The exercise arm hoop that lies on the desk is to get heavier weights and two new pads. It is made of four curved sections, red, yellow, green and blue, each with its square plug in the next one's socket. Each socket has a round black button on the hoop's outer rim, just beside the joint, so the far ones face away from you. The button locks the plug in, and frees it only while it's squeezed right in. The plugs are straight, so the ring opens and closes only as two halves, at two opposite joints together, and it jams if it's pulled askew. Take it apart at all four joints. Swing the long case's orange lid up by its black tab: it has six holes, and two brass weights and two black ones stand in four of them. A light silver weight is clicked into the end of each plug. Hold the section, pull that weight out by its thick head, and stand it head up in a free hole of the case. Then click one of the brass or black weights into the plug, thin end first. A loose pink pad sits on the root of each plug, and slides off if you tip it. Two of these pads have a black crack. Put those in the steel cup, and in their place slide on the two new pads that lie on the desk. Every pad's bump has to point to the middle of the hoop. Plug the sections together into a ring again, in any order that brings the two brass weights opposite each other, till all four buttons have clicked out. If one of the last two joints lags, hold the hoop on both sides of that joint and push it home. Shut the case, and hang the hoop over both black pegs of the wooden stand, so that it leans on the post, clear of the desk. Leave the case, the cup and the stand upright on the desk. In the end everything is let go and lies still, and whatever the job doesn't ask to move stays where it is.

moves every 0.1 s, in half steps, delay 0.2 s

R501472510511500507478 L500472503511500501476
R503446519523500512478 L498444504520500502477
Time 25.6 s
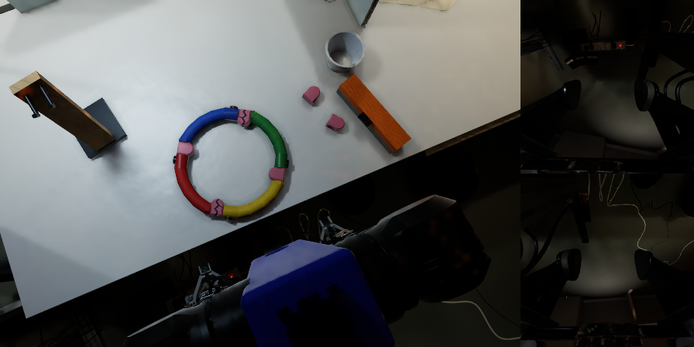C580 R562772234512599489590494542084e554668242 L472772204485599495593515534085e480668208

R508396519539500522488e609428316 L502396493535500504487
R519358513547500528500 L506358482544498505500
R521330522556498532500e620380338 L509330482551498504500
R520314527561498535500 L510314484556498505500
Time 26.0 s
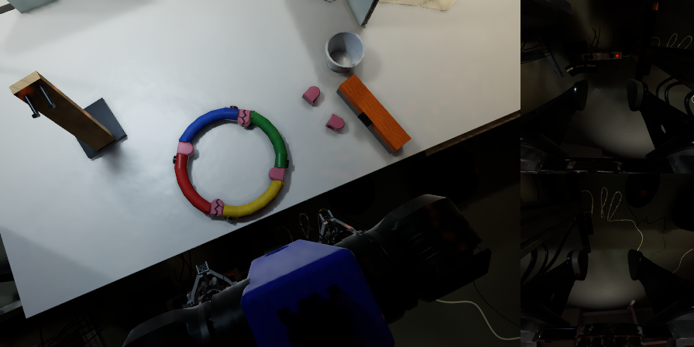C580 R559767241505600501591495541063e562665226 L471766208484599506592513536062e486665192

R516314528558496532500 L507312489555500506500
R515334518546498524500 L505324490545500507500e510374387
R511358522534500516500e562404458 L500352503531502508500e499398425
R500370528527500514500e555418475 L493370519523504509500
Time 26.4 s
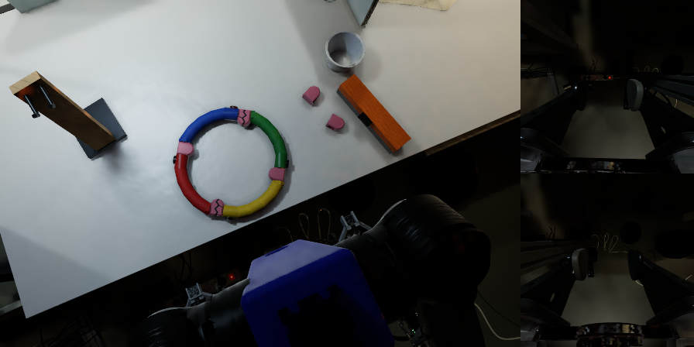C580 R559734250482589541591500542062e580644202 L470733210478588542591502542062e493645163

R493376550531496515500 L484380550529508515500
R493384563534496516500 L475388563529510525500
R498398585541496518500 L470404583530516532500
R496408598545494522500 L468414598534522537500
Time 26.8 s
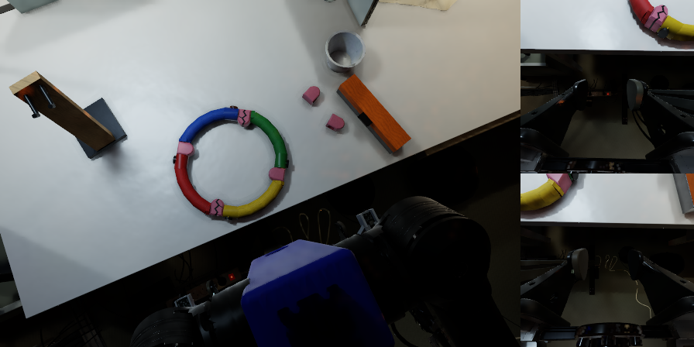C580 R558708259471575560590501543062e588631197 L467708218472575560592502539062e493631153

R500422597542492519500 L468428595532522535500
R498430593541492518500 L468436592531520534500
R498452569529496512500 L479454568523514525500
R500468547519498507500 L486468548516508516500
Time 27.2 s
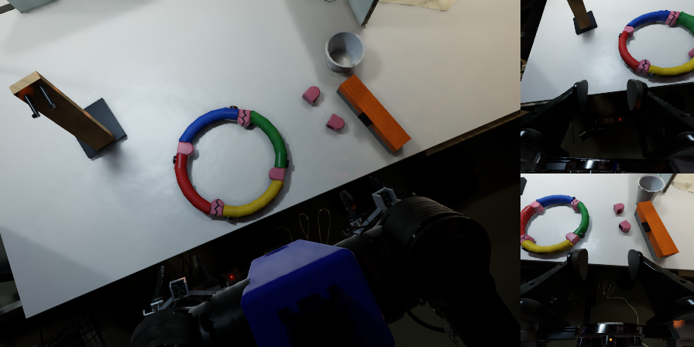C580 R556691276459550576588501547062e593629200 L461692234466553578594518528062e491632154

R501484523510500505500 L494484524508504506500
R503494510 L498492513
R504498505 L501498504
R505500503 L501498504
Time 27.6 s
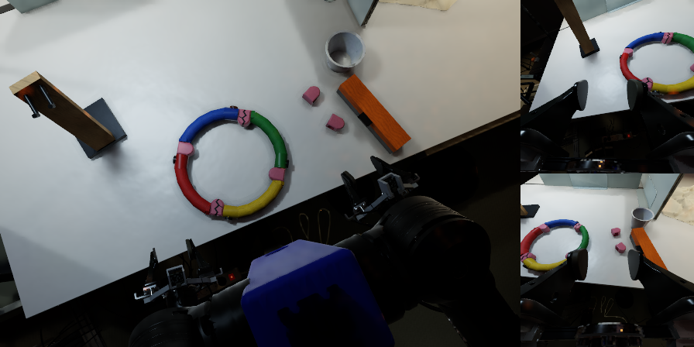C580 R556685284454538580587501549062e594632203 L459687241466542584593525526062e489636156

R505500503 L501498504
R504500502 L501498504
hold
hold
hold
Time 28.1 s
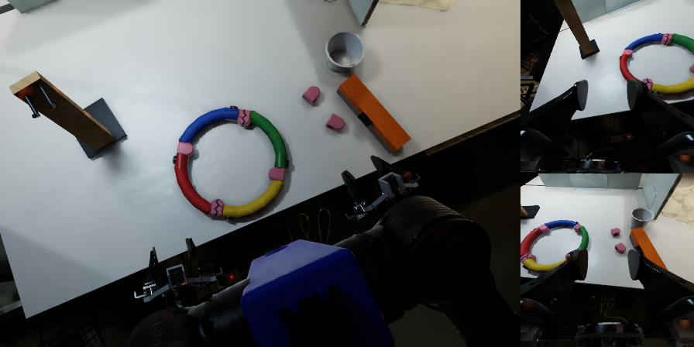C580 R556685284455538581587501549062e595632203 L459686242466541585594525525062e488637156

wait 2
R506512516496502485472 L498512523489504496500
R512524529492504472472 L496526545478506492500
R515534552489506457484 L493534587467512489500
R517542567486506446500 L490542613459516485500
R515542579488508442500 L484536634461518485500
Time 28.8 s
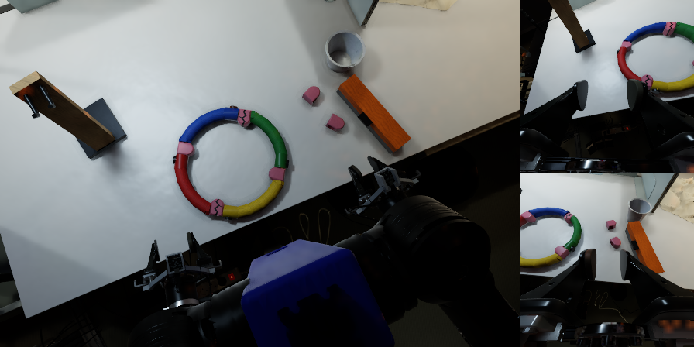C580 R559690287463549579588491547036e594635206 L458692246470555578595523520062e485642161

R512542582488508442500 L480536640461518488500
R510544583486508443500 L477540640458518488500
R511546585485508442500 L481538645459516485500
R509538579489506449500 L482530633464514486500
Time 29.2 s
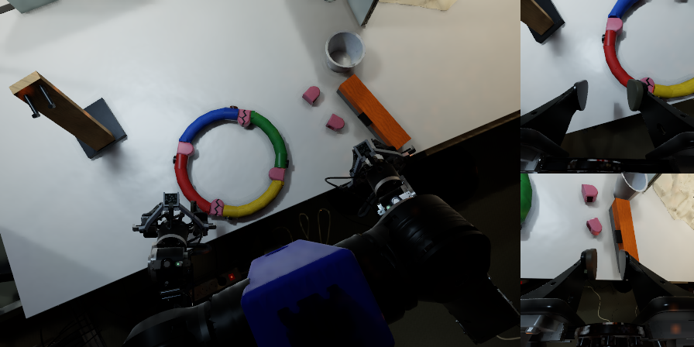C580 R564700299494569572579459545034e592647219 L457704266487583555599514502062e473661185

R504532573492506457500 L487526621468514487500
R501524551494504468500 L491516586477510491500
R496516535495502481500 L498508562486506493500
R493508516496500493500 L501502533495504497500
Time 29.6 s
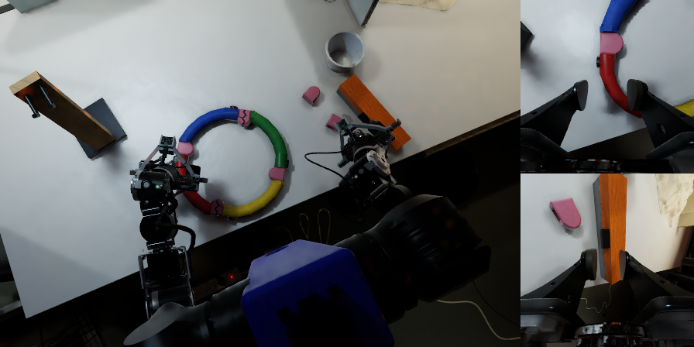C580 R569708312525572565563437546034e585658235 L454713287500595530599503490062e464666217

R494504505 L506502513e489494515
R494502500 L508502504e491496502
R496502498
R496502498 L497502497
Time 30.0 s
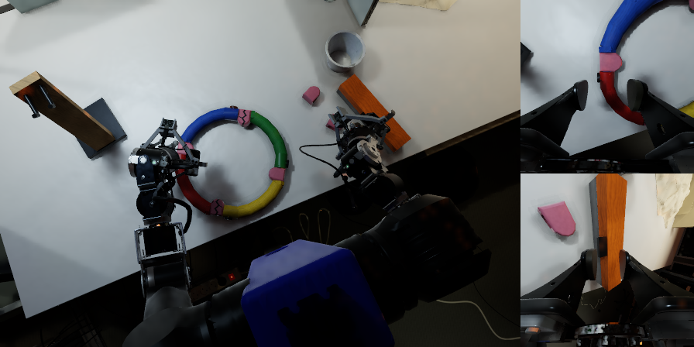C580 R569710316529571564559434546034e582660240 L455713293503596526599500488062e463664226

R497502497 L497502497
hold
hold
hold
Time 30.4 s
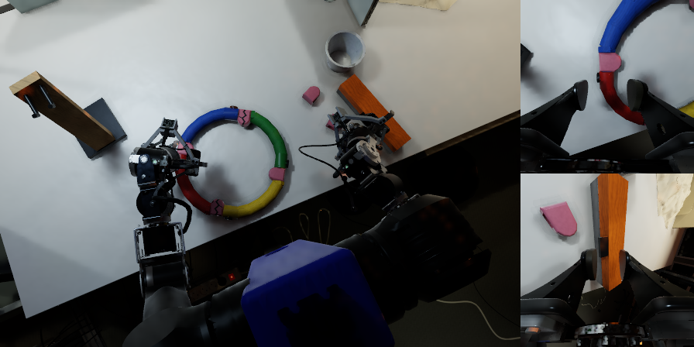C580 R568710316529571564559434547034e582660240 L455713293503597526599500487062e462664226

hold
R509516508
R517532517
R519534523
R515526527
R507510520
R505500512
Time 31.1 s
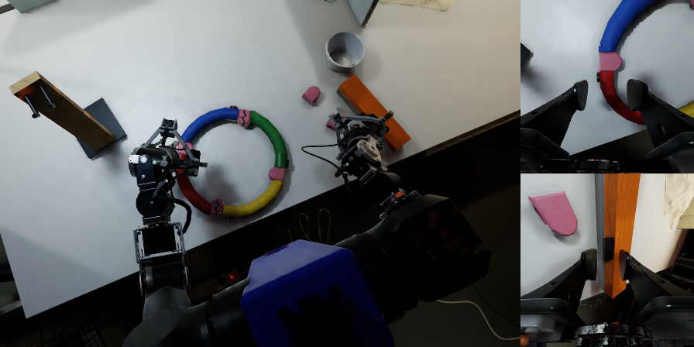C580 R570716317529572563558435549034e581661242 L455713293503597526599500487062e462664226

R508488509497502505500
R512476511492500512500
R520464517487500519500
R528456524486500520500
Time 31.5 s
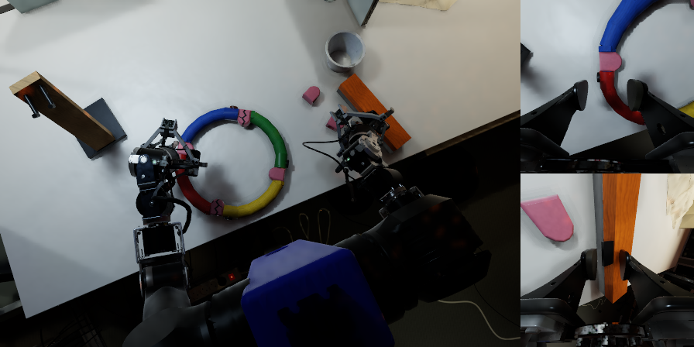C580 R571716319527575561561438549034e582661244 L455713293503597526599500487062e462664226

R536458527487500519500
R544458534489502517500
R549462537487502516500
R555468540487502516500
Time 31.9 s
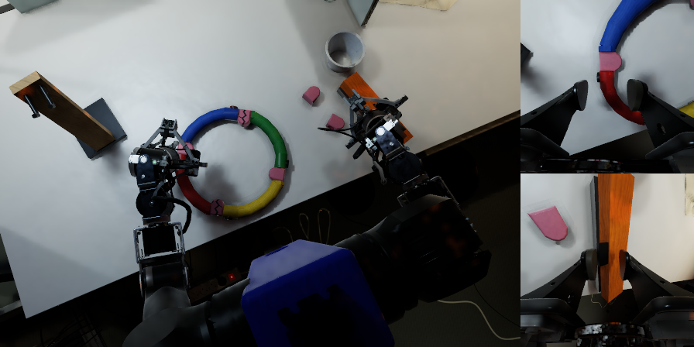C580 R573711322511586550569457558034e588657248 L455713293503597526599500487062e462664226

R555476543486502517500
R552482543486504517500
R549490542487504519500
R546498542486502520500
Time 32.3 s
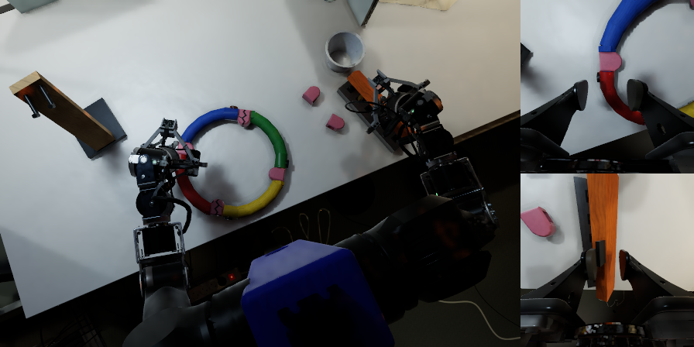C580 R581708327499592539574475562034e593652255 L455713293503597526599500487062e462664226

R538504536486502517500e516460562
R531506531489504515500e513462559
R524502519494502505500
R512496511
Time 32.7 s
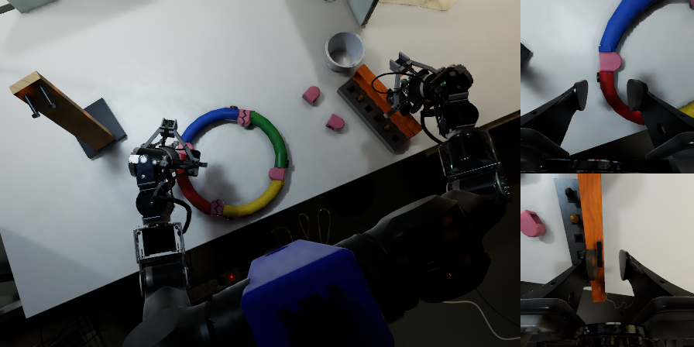C580 R588709333486595529577493563034e595647266 L455713293503597526599500487062e462664226

R501494507
R501496504
R500498503
R500498503
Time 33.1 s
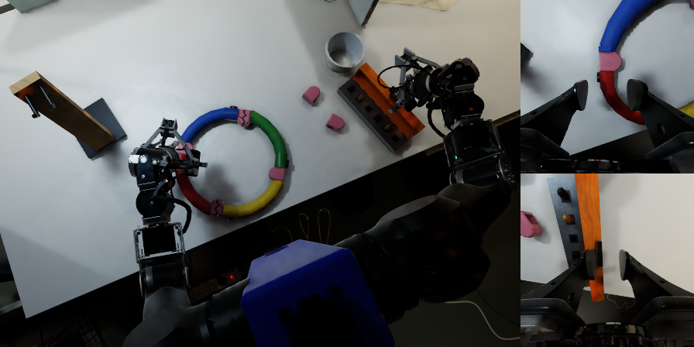C580 R590709334484595527578495563034e596645269 L455713292503597526599500487062e462664226

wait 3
R501474502
R500452500
R484450493506504500500
R468464480504508502500e532478473
R429482456504512505500e522496458
R410490440503516503500
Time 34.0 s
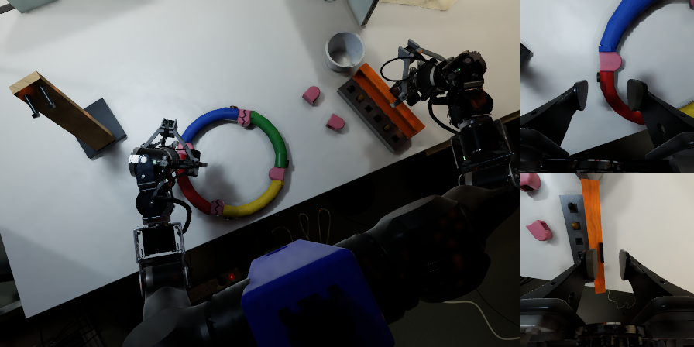C580 R587701335483594530580495560034e598643267 L455713292503597526599500487062e462664226

R387508431505518509500
R380522429505520512500
R381540430503522513500
R381552433503520513500
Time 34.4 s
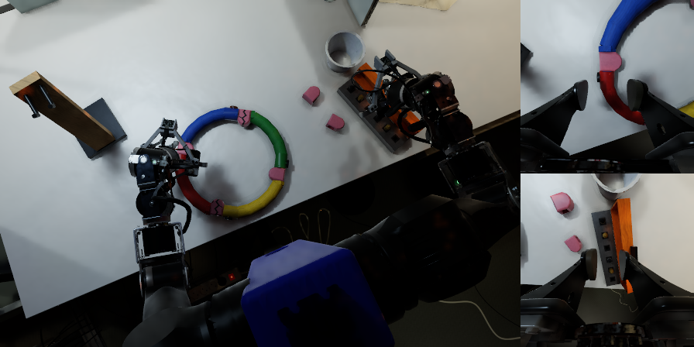C580 R572698328485592536586494550034e599645260 L455713292503597526599500487062e462664226

R393558441502518512500
R404556448502514512500
R435542463501510507500
R457530474500508506500
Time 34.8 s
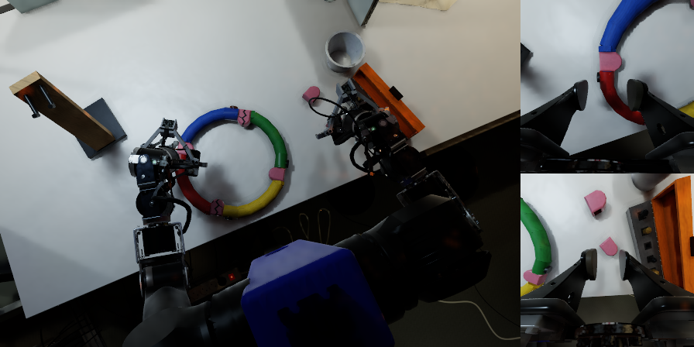C580 R550707315486589543593498536034e587657250 L455713292503597526599500487062e462664226

R481516487
R494508492
R500502497
hold
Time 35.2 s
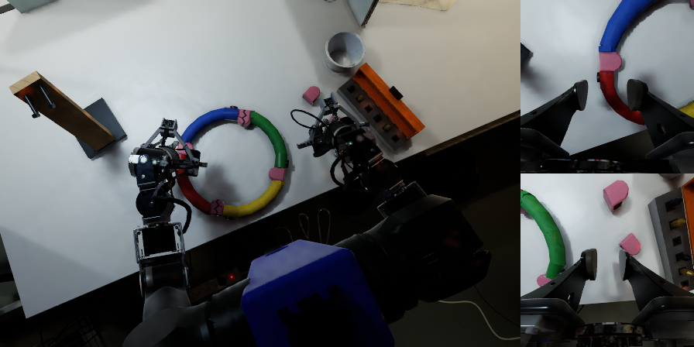C580 R542712312485588544595500532034e581661246 L455713292503597526599500487062e462664226

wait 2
L498520501
L497540500
L497546497
L502542499
L503532503
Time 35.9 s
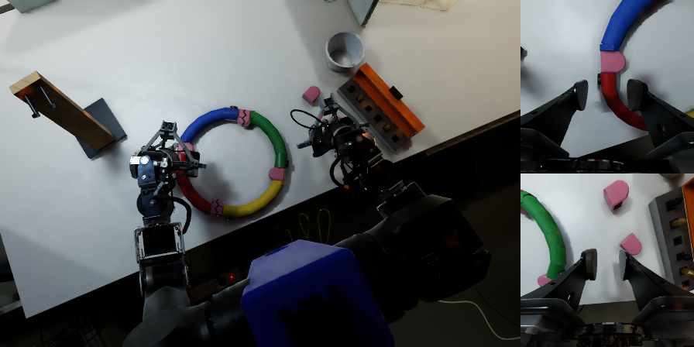C580 R542712312485588544595501531034e580661246 L454718292503597526599500488062e462664226

L505526503
L505512506
L504504505
L505498506
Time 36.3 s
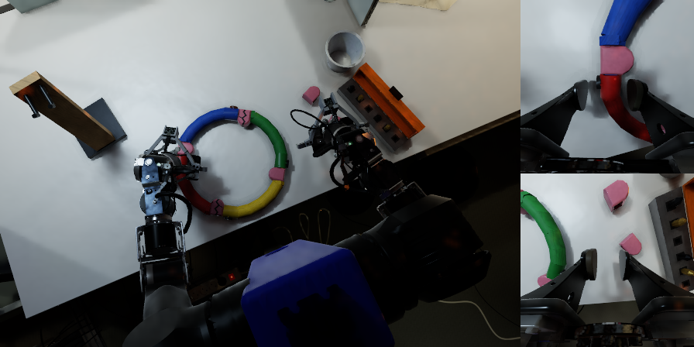C580 R542712312485588544595501531034e580661246 L453725291503597525599500489062e462664227

L505498506
L505498506
L505498506
L504498505
hold
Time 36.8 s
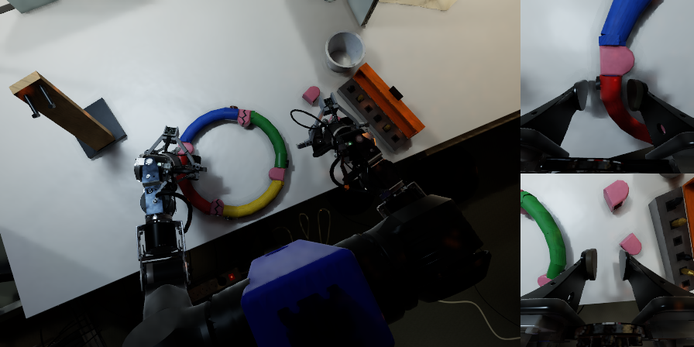C580 R542712312485588544595501531034e580661246 L453725292503597525599500488062e462664227

hold
hold
L504500502500502500460
L507498502500504500460
L506500500499504498460
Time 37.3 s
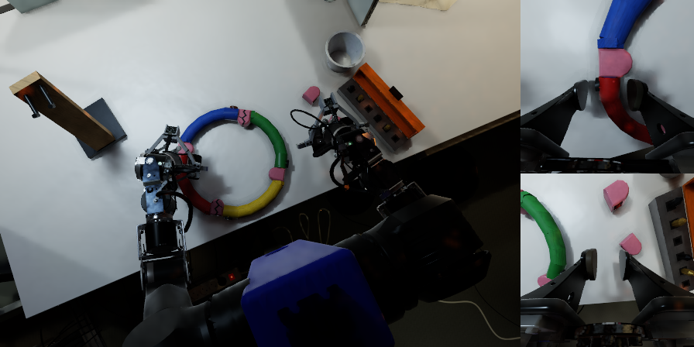C580 R542712312485588544595501531034e580661246 L454725292503597525599500488062e462664228

L501500502502502499470
L498498501502500499470
L500498500500500500470
hold
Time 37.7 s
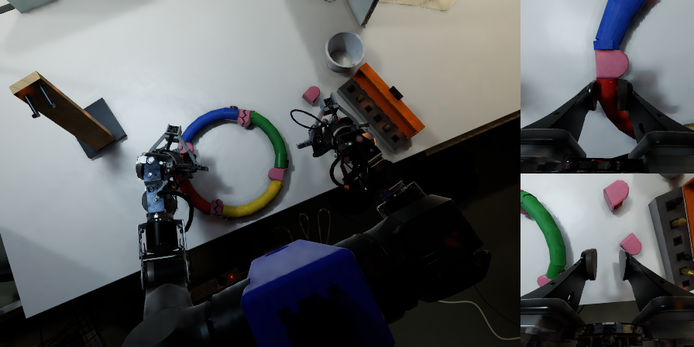C580 R542712312485588544595501531034e580661246 L455725293504597525599500486030e462664228

L500484500500498500490
L500470500
L500476503502484499490
L502488506503472497490
L502494506503464497490
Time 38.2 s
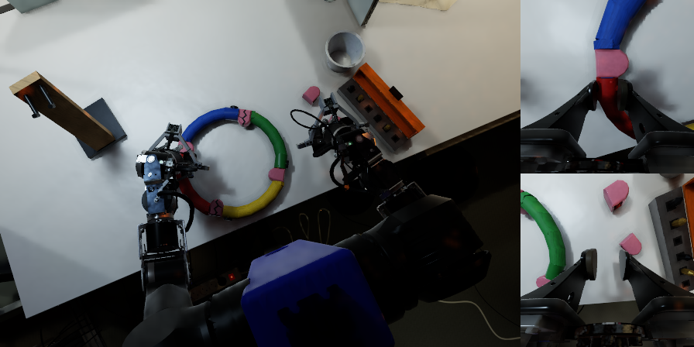C580 R542712312485588544595501531034e580661246 L455722292502597524599501487030e463664228

L506492510504462499490
L506500510504470499490
L506508510505480496490e500500503
L505514506503488497490e490496503
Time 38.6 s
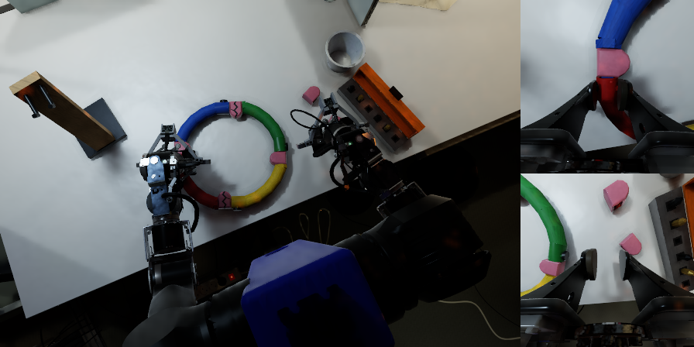C580 R542712312485588544595501531034e580661246 L454722292497597524600501508030e466665227

L498516504
L494506505
L495500507
L495498504
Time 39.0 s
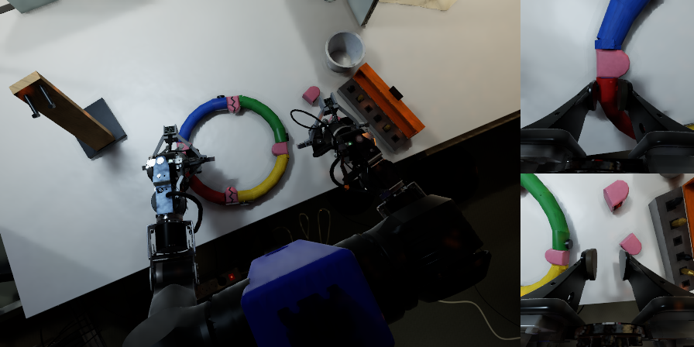C580 R542712312485588544595501531034e580661246 L456725293497597525599500514030e466665228

L495498504
L497500503
L497498503
L497500503
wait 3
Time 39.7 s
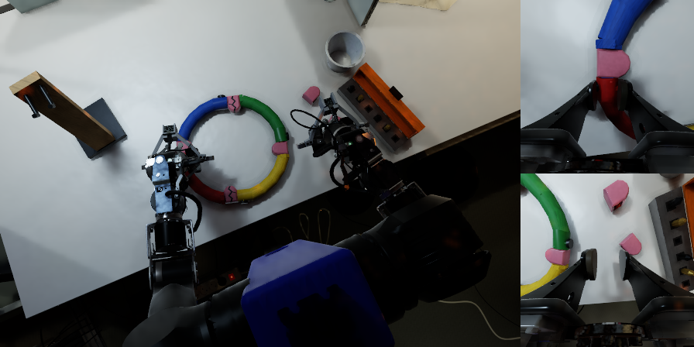C580 R542712312485588544595501531034e580661246 L456725293497597525599500515030e466665228

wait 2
R477504498493504498527
R458506496485508497527
R415504498477514498515
R396502504473518496500
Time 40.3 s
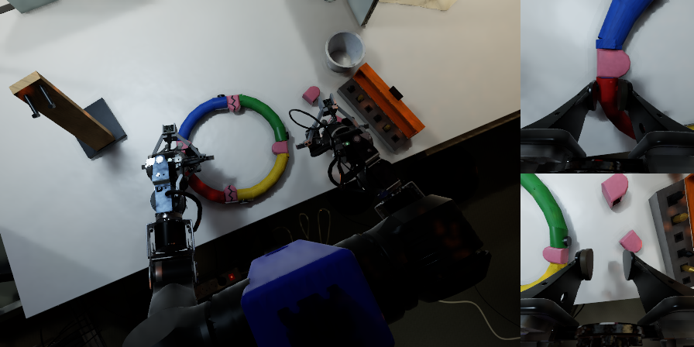C580 R542713311488590543596499530046e580662246 L456725293497597525599500515030e466665228

R387498506476516499500
R401494510479514500500
R428494508484510500500
R450496509493506501500e442500518
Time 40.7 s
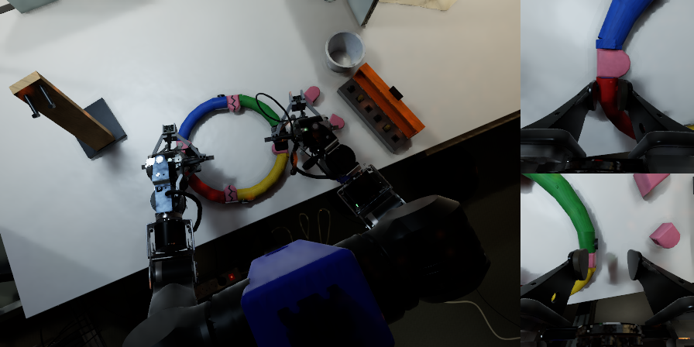C580 R525715308496597523599500517061e562666255 L456725293497597525599500515030e466664228

R475496508e467500504
R487498500
R497498503
hold
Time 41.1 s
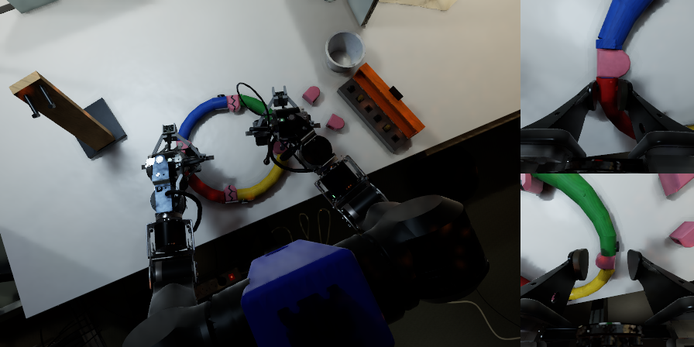C580 R517715309498598518599500512061e553666259 L456725293497597525599500515030e466664228

hold
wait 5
R501518502
R503536500499498498500
R502544496
